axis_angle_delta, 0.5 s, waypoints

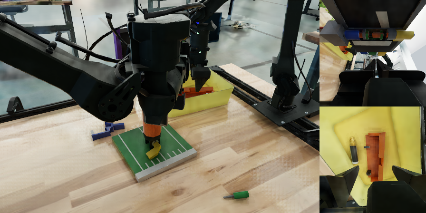R 212 -275 63, 0 0 -100, 91 -41 0, 79. L 11 -77 278, 77 -64 -2, 2 0 100, 0. Camera -391 168 452, 75 -37 -55, -45 -89 0

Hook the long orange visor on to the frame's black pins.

right position: 0.0 0.5 -3.9; rotation: -0.93 0.00 -0.37 0.3; gripper: 8.0
left position: 0.0 0.0 0.1; rotation: -0.77 -0.39 -0.50 0.3
